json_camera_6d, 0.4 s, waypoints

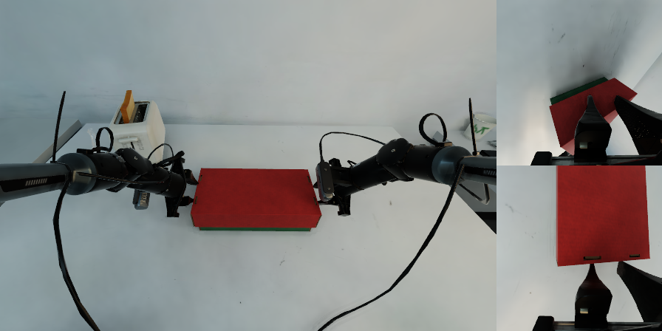R 193 78 570, -41 40 82, 2 -89 45, 41. L -150 71 567, 34 29 89, 1 -95 31, 39. Camera 512, 2 -73 -68
{"right": {"position": [0.193, 0.078, 0.570], "rotation": [-0.910, -0.201, -0.362, 0.018, -0.892, 0.451], "gripper": 0.041}, "left": {"position": [-0.150, 0.071, 0.567], "rotation": [-0.939, 0.100, 0.329, 0.008, -0.951, 0.309], "gripper": 0.039}}

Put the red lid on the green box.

{"right": {"position": [0.196, 0.079, 0.569], "rotation": [-0.910, -0.200, -0.363, 0.015, -0.892, 0.452], "gripper": 0.040}, "left": {"position": [-0.150, 0.074, 0.566], "rotation": [-0.939, 0.100, 0.330, 0.008, -0.951, 0.310], "gripper": 0.040}}
